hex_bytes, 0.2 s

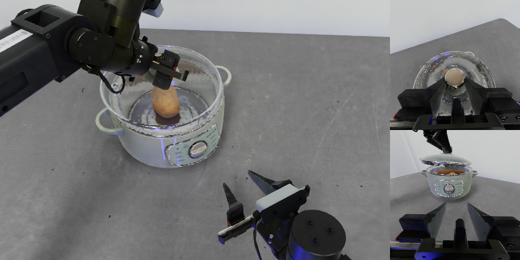R 81 501 245, -44 26 86, 89 0 46, 50. L -66 393 428, 32 73 60, 88 1 -48, 44. Camera 606, 0 81 58, 100 0 0

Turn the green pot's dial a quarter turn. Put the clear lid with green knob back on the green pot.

7E984E7457F08058016907FF806808800800800BF1
